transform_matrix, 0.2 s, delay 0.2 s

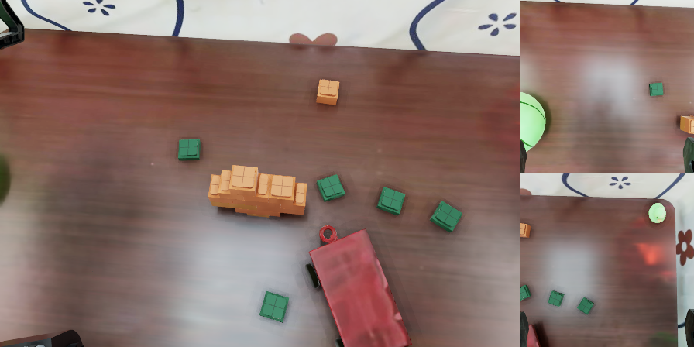R 277 -277 327, 51 -1 -86, 0 -100 1, 98. L 273 274 317, 47 1 -88, 1 -100 -1, 98. Camera 54 4 566, 39 5 -92, 6 -100 -3
right matrix: 0.861 -0.001 0.508 0.277 0.004 -1.000 -0.008 -0.277 0.508 0.009 -0.861 0.327; gripper: 0.098
left matrix: 0.885 0.013 0.466 0.273 0.008 -1.000 0.012 0.274 0.466 -0.007 -0.885 0.317; gripper: 0.098

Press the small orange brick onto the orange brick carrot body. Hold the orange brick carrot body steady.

right matrix: 0.851 0.147 0.505 0.289 0.128 -0.989 0.072 -0.254 0.510 0.003 -0.860 0.303; gripper: 0.058
left matrix: 0.856 -0.116 0.503 0.268 -0.101 -0.993 -0.056 0.263 0.506 -0.003 -0.862 0.299; gripper: 0.060
